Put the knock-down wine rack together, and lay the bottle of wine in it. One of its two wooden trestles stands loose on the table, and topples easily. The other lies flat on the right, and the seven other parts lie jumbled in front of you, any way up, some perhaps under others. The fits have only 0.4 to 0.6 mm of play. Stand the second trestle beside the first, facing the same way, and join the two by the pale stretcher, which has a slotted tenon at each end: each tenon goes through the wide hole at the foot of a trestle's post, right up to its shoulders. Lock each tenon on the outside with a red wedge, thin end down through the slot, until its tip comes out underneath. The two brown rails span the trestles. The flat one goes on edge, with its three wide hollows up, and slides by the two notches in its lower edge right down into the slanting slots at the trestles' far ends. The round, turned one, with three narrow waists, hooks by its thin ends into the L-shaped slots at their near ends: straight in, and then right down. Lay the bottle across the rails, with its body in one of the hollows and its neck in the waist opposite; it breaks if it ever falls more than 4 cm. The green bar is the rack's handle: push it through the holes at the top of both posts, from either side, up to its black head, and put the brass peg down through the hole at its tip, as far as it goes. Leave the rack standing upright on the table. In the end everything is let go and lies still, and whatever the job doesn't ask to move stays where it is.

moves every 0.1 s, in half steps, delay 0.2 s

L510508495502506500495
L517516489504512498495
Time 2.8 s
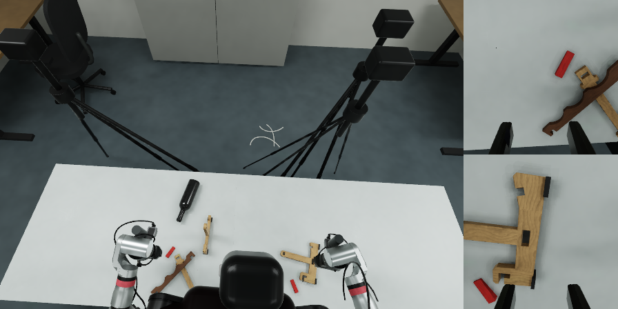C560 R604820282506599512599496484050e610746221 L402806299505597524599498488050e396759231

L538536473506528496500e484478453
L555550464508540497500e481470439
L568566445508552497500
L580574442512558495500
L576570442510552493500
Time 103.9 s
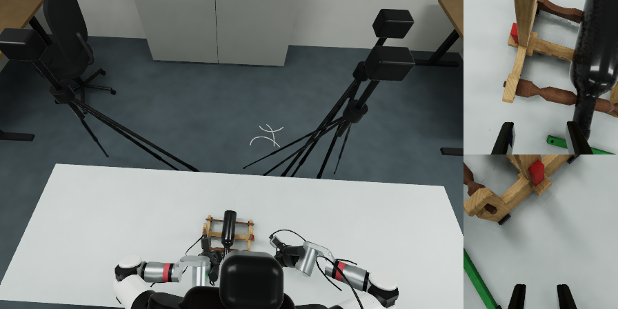C560 R544824291453584528565511575029e615729249 L465814300511585551594474523045e398748269

R421524404519452519500 L429476564457450467500e457428487
R435520411515458515500 L440476561457450467500e477458492
R457514435511472509500 L462478557455450465500
R471508460506484506500 L474478556455450467500
R487502481502492502500 L494476557455450465500
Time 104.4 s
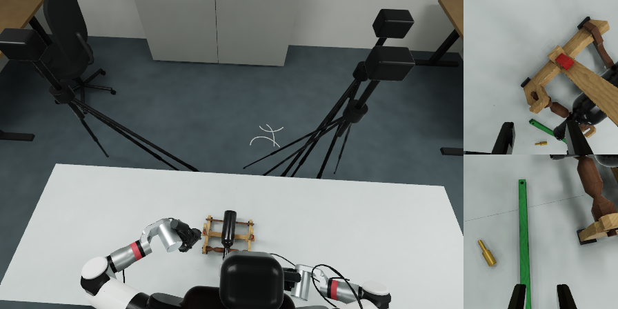C560 R526830270433572519528501596029e614738242 L450809312525595517563471572045e385731268

R493500492 L510476553455452465500
L526478548459456467500
L533480544462458469500
L526486530472472478500
L516490523485484487500
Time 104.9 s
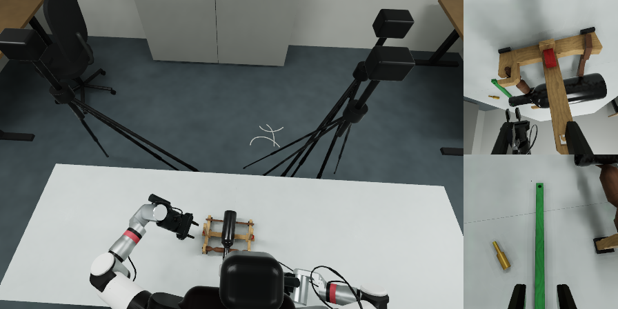C560 R524830268432571517524500597029e613739241 L453804323551586495519494598045e390736272

L507492514494492494500
L501496508
L500496504
L500496504
L500498504
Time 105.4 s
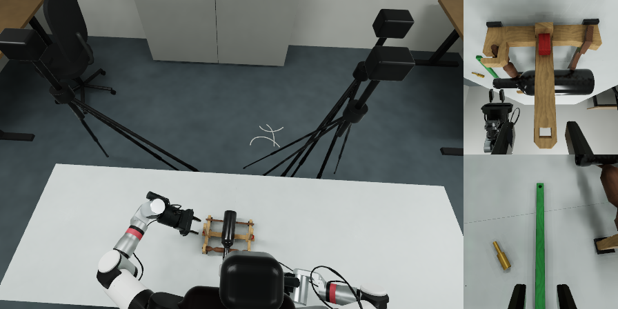C560 R524830268432571517524500597029e613739241 L455803325557582493512500599045e394739275

L498498504
L498498504
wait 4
R496510500 L514506499
R494522502 L530510498
R490542505 L540512493
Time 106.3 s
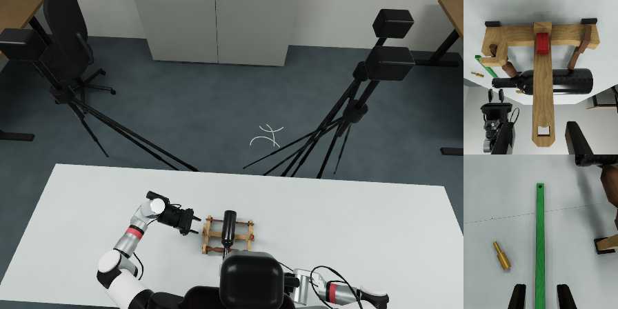C560 R524831267431571517524500597029e612741241 L456803326557582493512500599045e394740275

R486554505 L538514493
R488546503 L522510494
R494532504 L508502497
R498516504502500500471 L502500498500500500460
R500506502502500500471 L502502498500500500460
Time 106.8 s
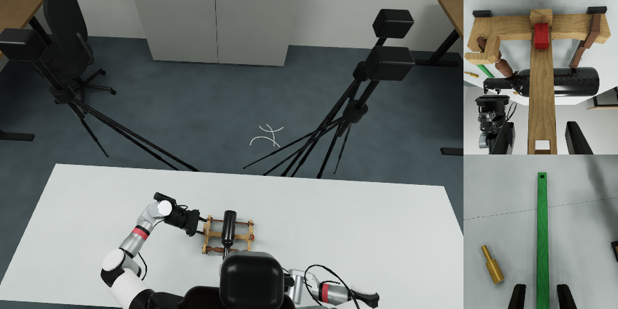C560 R521841268431571517524501597029e608747242 L462805325557582493512500599045e396742276

R502502502500500500485 L500502498500500500469
R504502502500500500488 L500502498500500500473
R504502502500500500488 L500502498500500500473
R504504502500502500488 L500502498500500500473
R504486502
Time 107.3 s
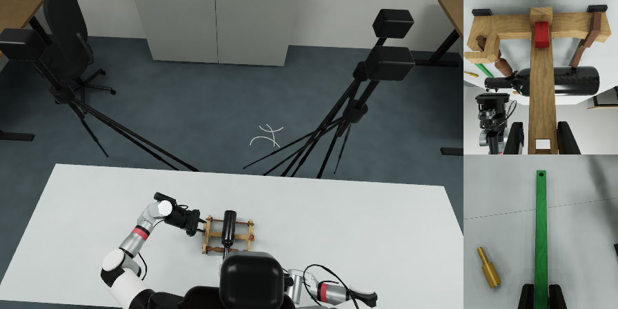C560 R520841268431570517524500597013e608747242 L463805325557582493512500599028e396742276

R504468500
R498454500
R498454500
R498472502
R498492502
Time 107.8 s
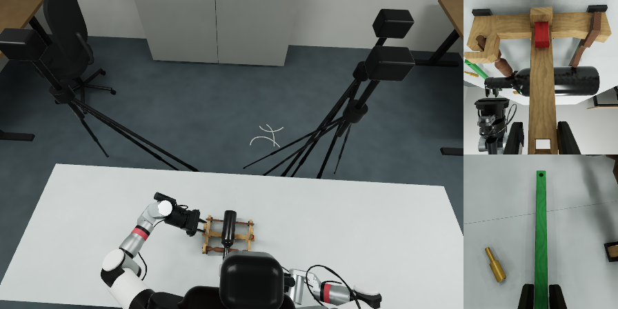C560 R521834268431571517525500597013e610744241 L463805325557582493512500599028e396742276

hold
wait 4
R506486494
R515474487
R536448469500500504490
R551426456500502506490
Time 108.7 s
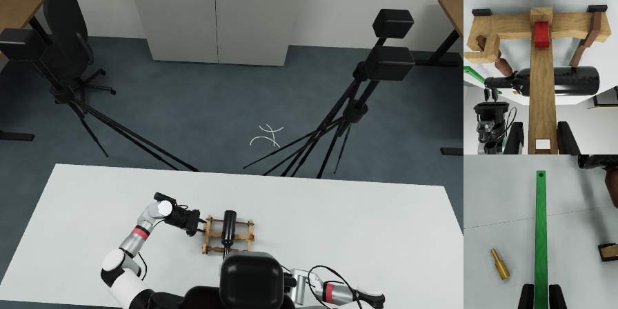C560 R522830267431570517525500597013e613737239 L463805325557582493512500599028e396742276

R566410449500502506490
R572400446500502506490
R586402471500502506490
R594404495500502506490
R599418535502502504490
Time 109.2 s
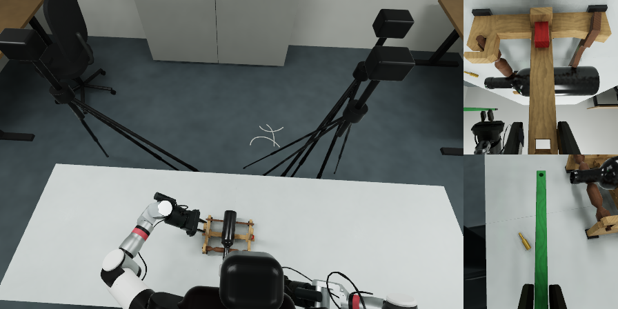C560 R539807257426564519527502596013e621710234 L463805325557582493512500599028e396742276

R595430557502502504490
R583464590502500502490
R567492613
R529506592504496504490
R517518573504498502490
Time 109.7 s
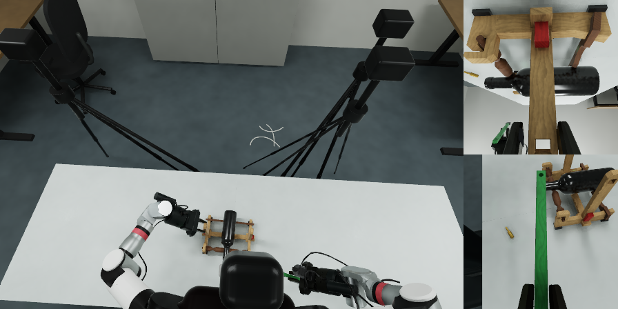C560 R560792275424561522530503595013e618686238 L463805325557582493512500599028e396742276

R513516541
R515520569
R508518556
R506522580
R507534594
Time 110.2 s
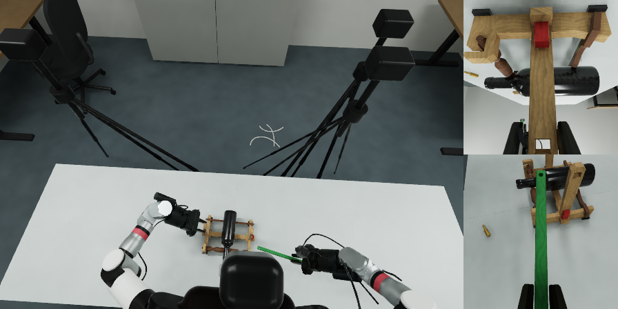C560 R563797291423560522529502596013e621703236 L463805325557582493512500599028e396742276

R496526587
R486516557
R492508523
R498502506
Re500508494
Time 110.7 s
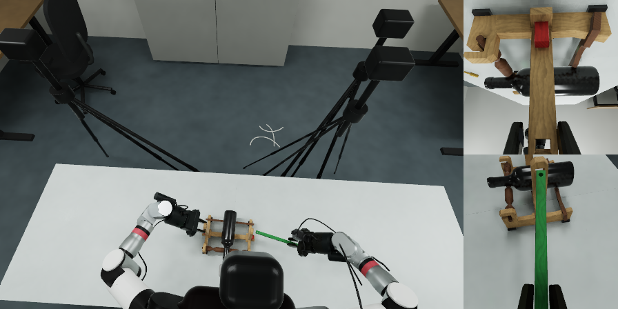C560 R563803307423559522529502596013e620718242 L463805325557582493512500599028e396742276

Re500508494
hold
hold
hold
hold
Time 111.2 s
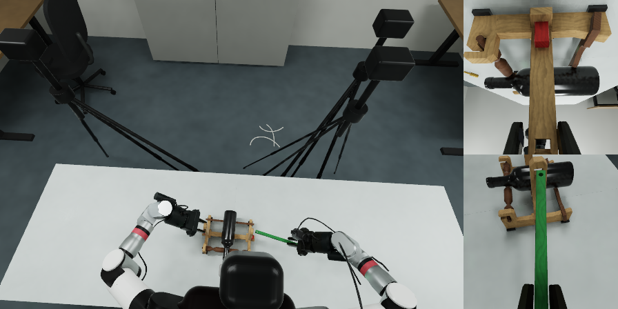C560 R563803307423560522529502596013e620719242 L463805325557582493512500599028e396742276

hold
hold
hold
R496504500
R490506501
R492504501
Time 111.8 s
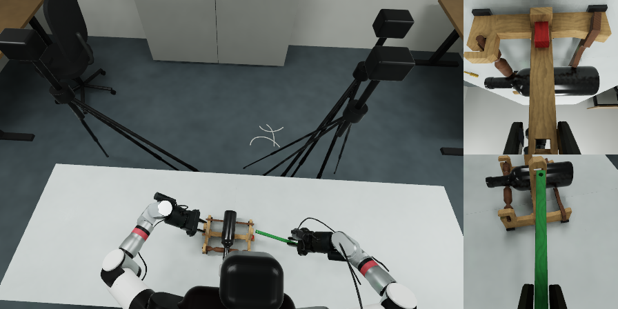C560 R563803307423560522529502596013e620720242 L463805325557582493512500599028e396742276

R496500500
hold
hold
R494498500
R492496503500502500490
R490498501
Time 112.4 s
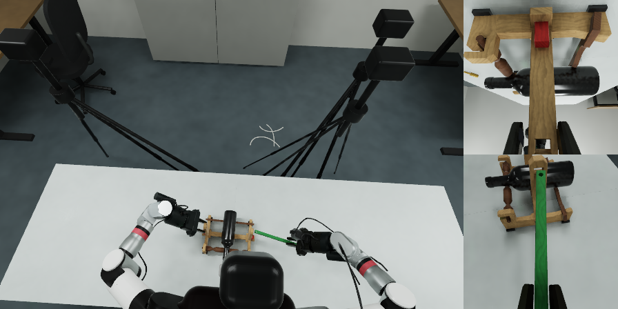C560 R562803307423560522529502596013e620720242 L463805325557582493512500599028e396742276

R492500501
R494502498
R496504498
R496506496
R496506494
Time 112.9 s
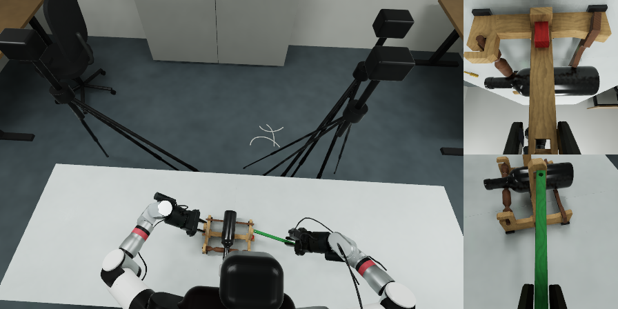C560 R560803307423560523530502595013e620720242 L463805325557582493512500599028e396742276

R497504492
R497504492
R500496502500494496490
R501490512499488490490
R501484520499484488490
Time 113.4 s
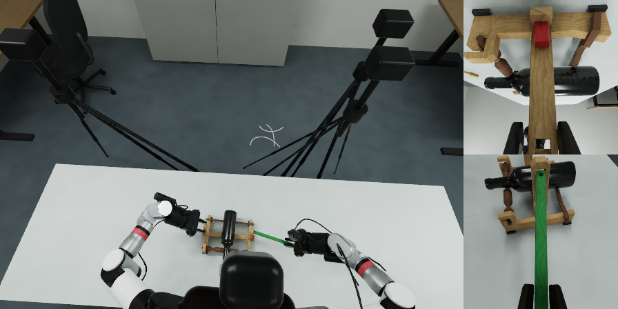C560 R560804306423560522529502596013e619720243 L463805325557582493512500599028e396742276

R502482522499484490490
R500482522499486490490
R498484520499488490490
R495486518499490492490
R495488516500492494490
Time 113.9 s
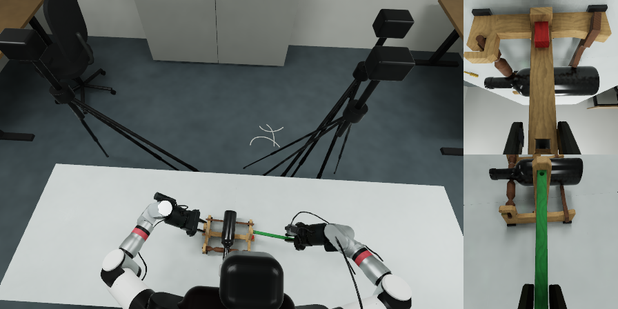C560 R560800311428568512516500599013e618719249 L463805325557582493512500599028e396742276

R493492511
R490494507
R494498502
R496498502
hold
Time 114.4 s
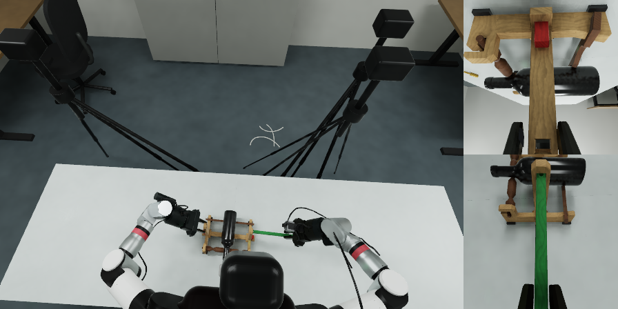C560 R559799313430570509513501599013e616720253 L463805325557582493512500599028e396742276

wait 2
R488498503
R480496505500500498490
R464496507
R454498507
R448500508
R448500506
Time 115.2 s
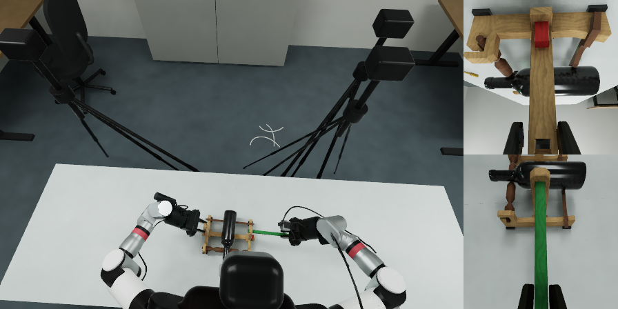C560 R552798315430571509513501599013e615721255 L463805325557582493512500599028e396742276

R446500506
R446500506
R454500505
R462500505
R480500503
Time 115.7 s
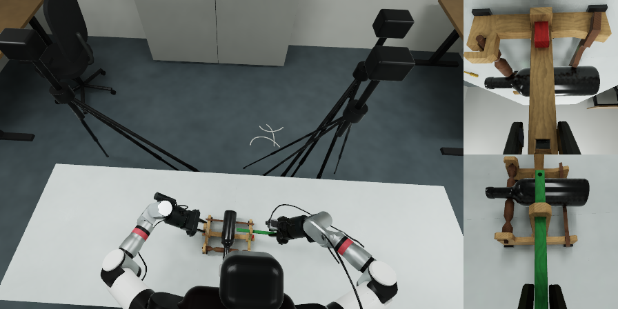C560 R539798316430571509513501599013e612724260 L463805325557582493512500599028e396742276

R492498501
hold
hold
R500500500
hold
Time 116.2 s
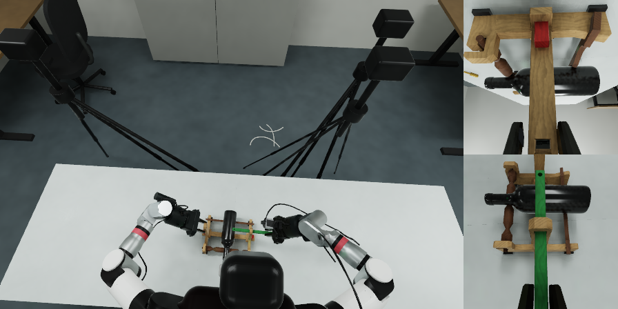C560 R537798317430571509513501599013e611725262 L463805325557582493512500599028e396742276

R500500502500500500524
R500500502500500500524
R500500500500500500518
hold
hold
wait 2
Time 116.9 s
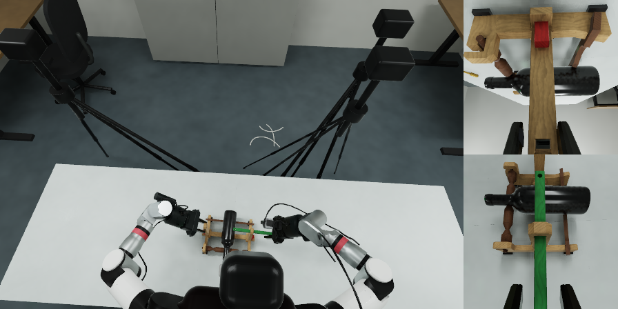C560 R536798317430571509513500599035e611724261 L463805325557582493512500599028e396742276

R512490499
R520478499
R558478494
R589486487
R613496486498502502500
R611496486
R583500490
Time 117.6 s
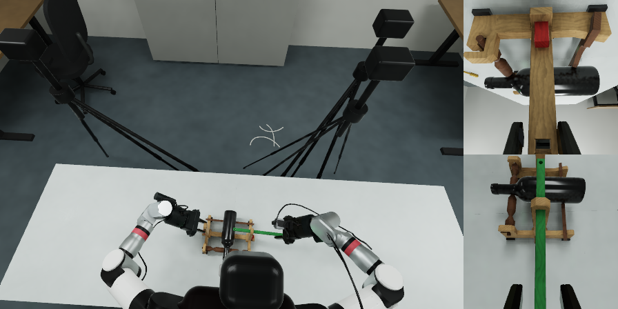C560 R553794315429570508511500599035e615719256 L463805325557582493512500599028e396742276

R552498494
R522498496
R508500501
hold
hold
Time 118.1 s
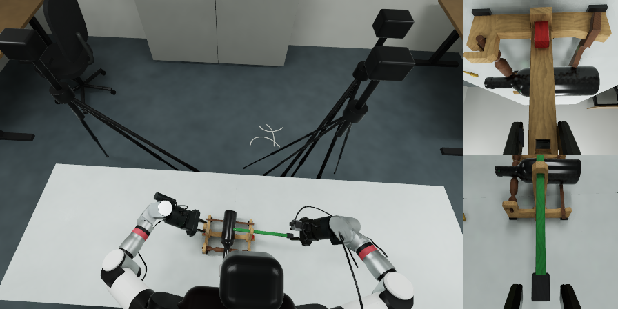C560 R565794313429570508513501599035e618717251 L463805325557582493512500599028e396742276

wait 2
R500514500500500504500
R502530500501500508500
R498538498498500506500
R490536499
R492522499500500500464
R498506500500500500464
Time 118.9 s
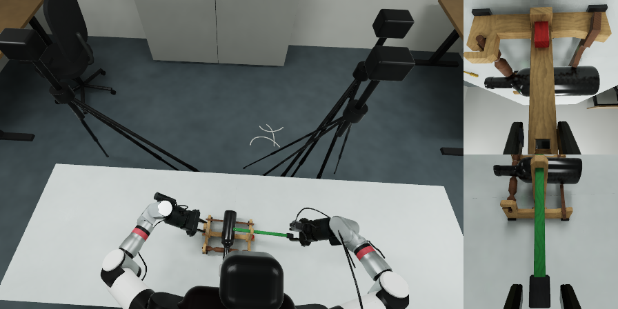C560 R565800313426567508512501599035e617720251 L463805325557582493512500599028e396742276

R502500500500500500478
R502502500500500500478
R502502500500500500478
R502494498500500496490
R500488498499500492490
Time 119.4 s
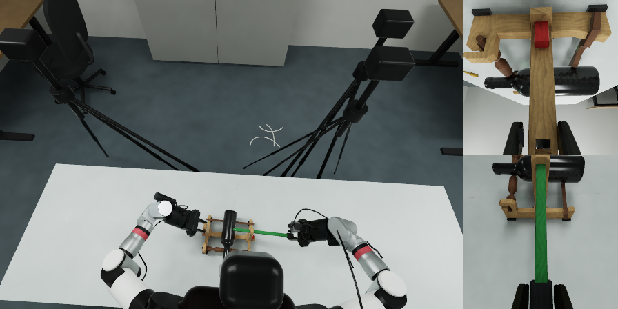C560 R564801313426567508512501599023e617721251 L463805325557582493512500599028e396742276

R500486500501500490490
R498486500501500490490
R500492500
hold
hold
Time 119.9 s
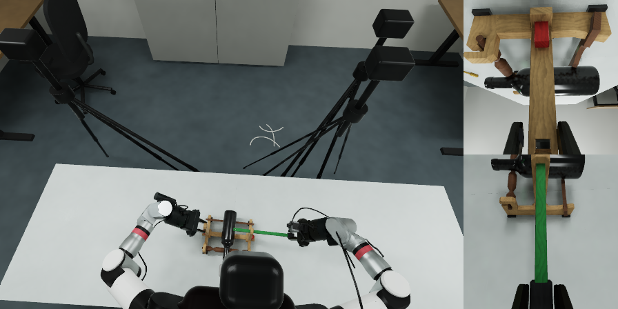C560 R564798313431572509513501599023e617718251 L463805325557582493512500599028e396742276

hold
R492500503
R484498503
R470498504
R460500507
R452500508
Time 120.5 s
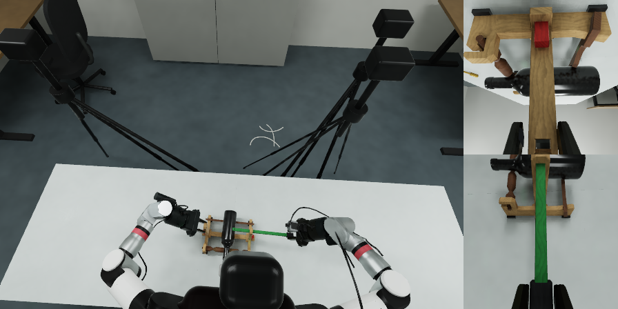C560 R562798313431572509513501599023e617718252 L463805325557582493512500599028e396742276

R448498508
R446498506
R448498506
R450498508
R452500508
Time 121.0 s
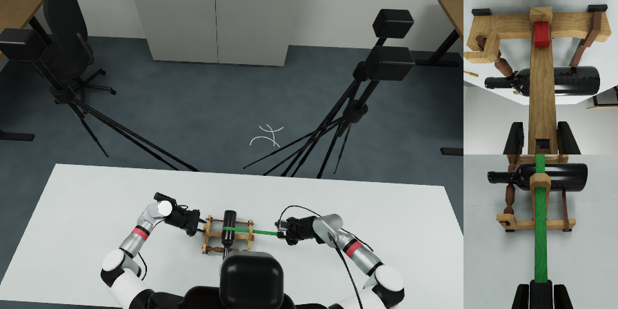C560 R550798315431572509513501599023e614721257 L463805325557582493512500599028e396742276

R454500505
R456498505
R458498505
R458500505500498502490
R464500505
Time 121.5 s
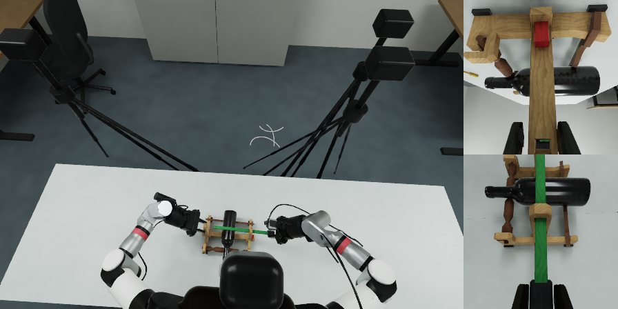C560 R539799316431572509513501599023e611724261 L463805325557582493512500599028e396742276

R470498504
R484498503
R492500501
hold
hold
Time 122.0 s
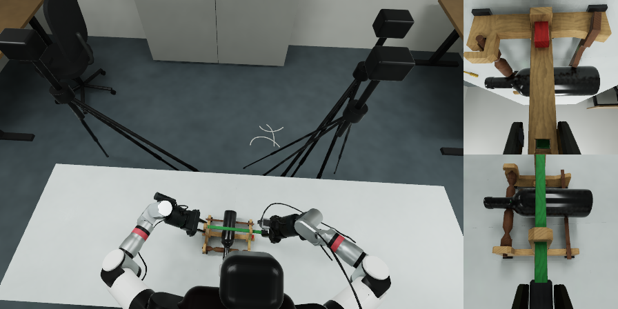C560 R533799317431572508512501599023e609726264 L463805325557582493512500599028e396742276

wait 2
R496498500
R492498501
R488498501
R486500501
R488500501502502502490
R490500499
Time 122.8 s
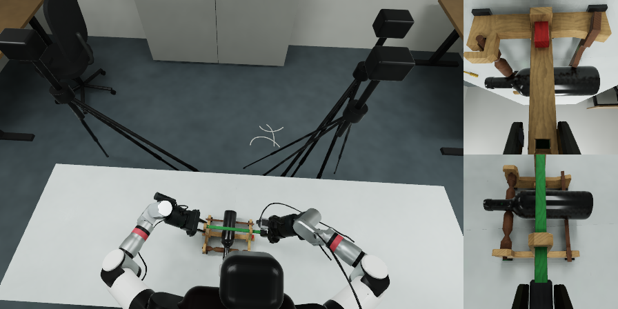C560 R532799317431572508513501599023e608726265 L463805325557582493512500599028e396742276

R492500501500500504490
R494500500498496502490
R492500501
R492498501500498496490
R494498498500502498490
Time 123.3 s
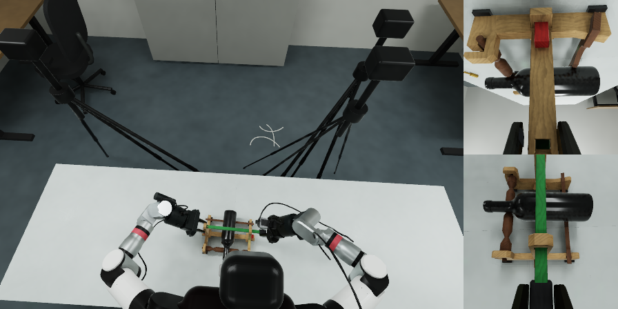C560 R531798318431571508512500599023e608726265 L463805325557582493512500599028e396742275

R496498496500504500490
R496500498
R496500502500498502490
R492500503
R492500503
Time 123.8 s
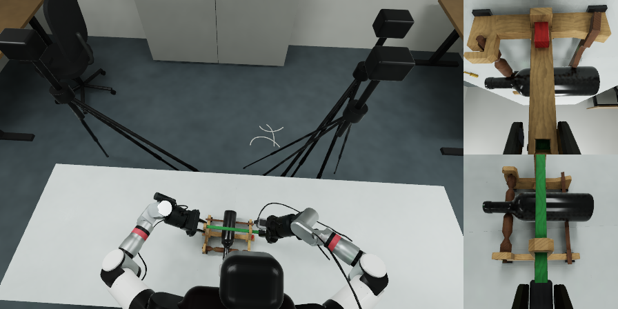C560 R530798317431572508512500599023e608726266 L463805325557582493512500599028e396742275

R494500500
hold
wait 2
R488500501
R474500504
R466498505
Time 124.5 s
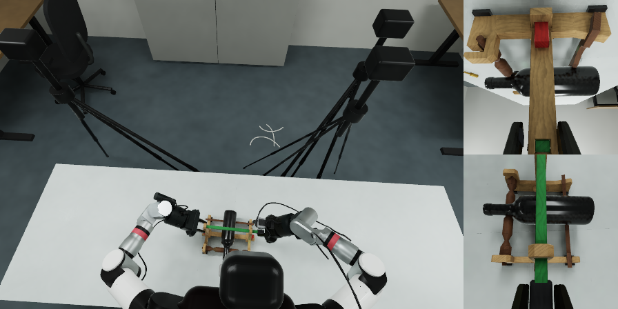C560 R528798318431572508512501599023e606727267 L463805325557582493512500599028e396742275

R468498504
R482500501
R494500500
R500500500
R502500500
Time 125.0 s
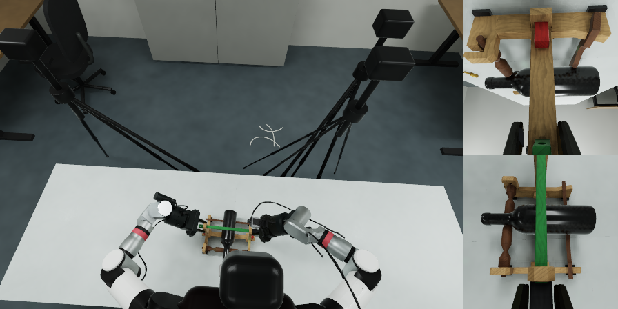C560 R523798318431572508512501599023e604729269 L463805325557582493512500599028e396742275

hold
hold
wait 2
L500502500500500500514
L500502500500500500514
L500502500500500500511
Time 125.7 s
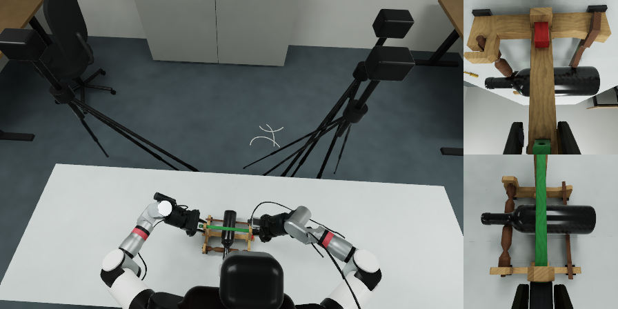C560 R523798318431572508512500599023e604729269 L463805325557582494512500599028e396742275

hold
hold
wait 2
L488490503
L476482504
L452468506500500502487
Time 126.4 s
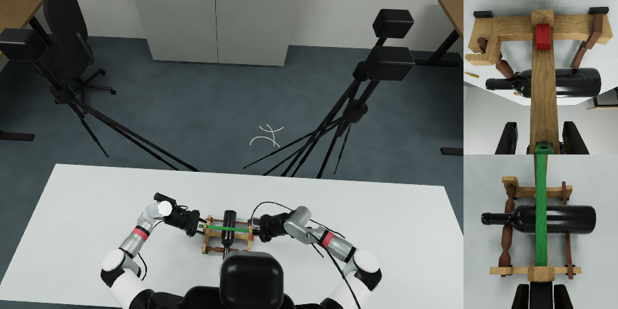C560 R523798318431572508512501599023e604729269 L462805325557582493512500599040e395741275

L436458505498500502487
L473450492499494508493
L516448477499492514500
L556468438500492522500
L570492415500488528500
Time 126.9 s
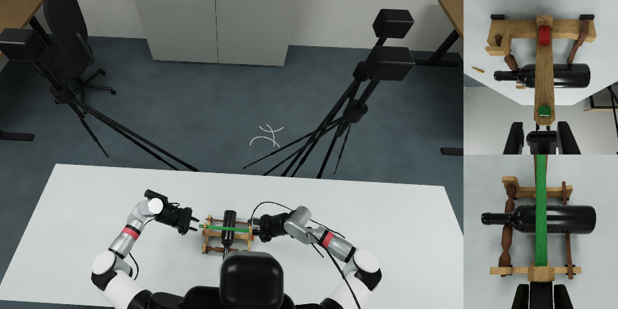C560 R523798318431572508512501599023e604729269 L457794323553584494509502600028e390734273

L580504392498490528500
L580502394496490528500e509504513
L586498393498490528500e537532533
L590498395500490528500
L592508395498490528500
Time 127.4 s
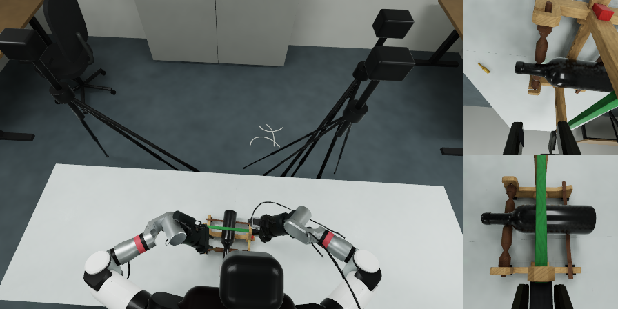C560 R523798318431572508512501599023e604729269 L476793300528596498492505600028e392732275

L595518397498490526500
L587540401498492526500
L581556406498492524500e649584513
L572578416498492522500e631574488
L564592423498492520500
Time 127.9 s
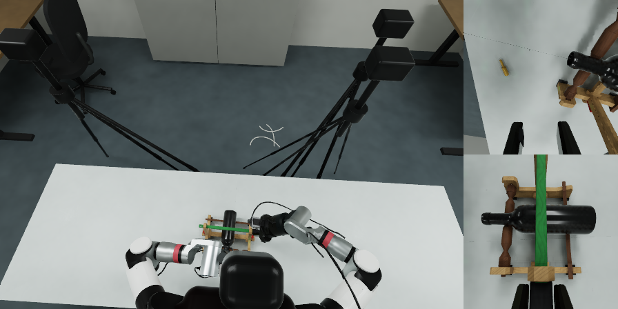C560 R523798318431572508512501599023e604729269 L498802275503600498478503598028e419750284

L553604430498492520500
L549608430496492520500
L538602443497494516500
L531596454499496512500
L512572475499496508500
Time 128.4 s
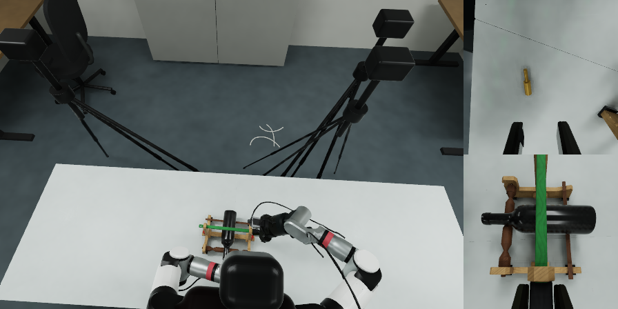C560 R523798318431572508512501599023e604729269 L512828258486599496471500596028e444764277

L501546488
L496522496
L498506496
L500500498
hold
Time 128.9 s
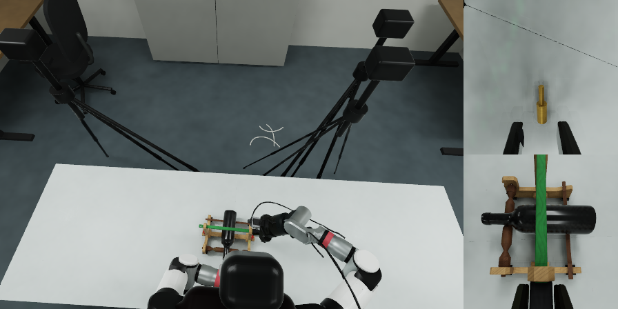C560 R523798318431572508512501599023e604729269 L514838255483598495469499595028e449767272

hold
L500504498
L498506498
L498506498
L498506498
L498506500
L498506498
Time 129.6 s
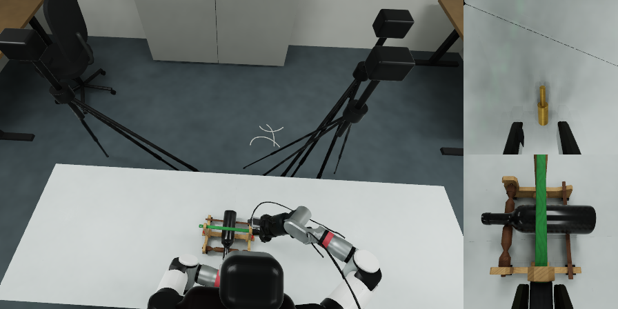C560 R523798318431572508512501599023e604729269 L514839255483598495469499595028e449767271

L498506498
L498506498
L498506498
L498506498
L498506498e501494508
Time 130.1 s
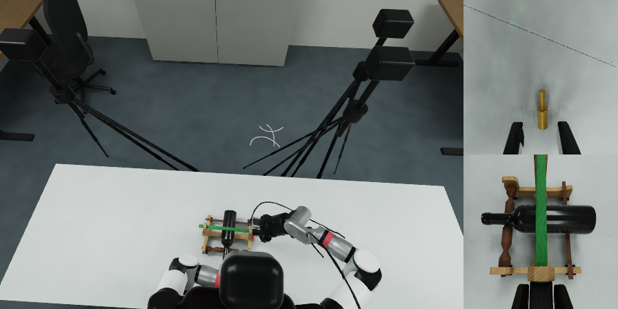C560 R523798318431572508512501599023e604729269 L513840255483598495469499595028e449767271

L498506500e501494510
L498506504
L496506502
L496506500
L498506500
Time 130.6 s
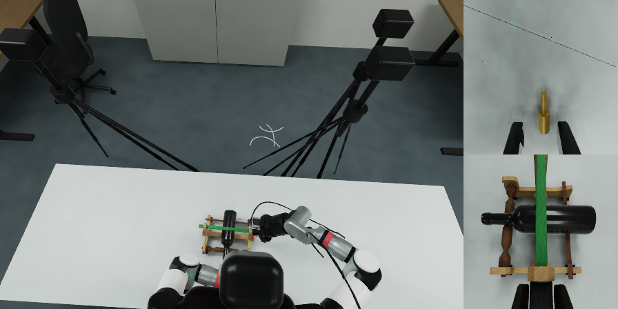C560 R523798318431572508512501599023e604729269 L513842255483598495469500595028e450767272

L496506500
L498506500
L498506500
L498506500
L498506498
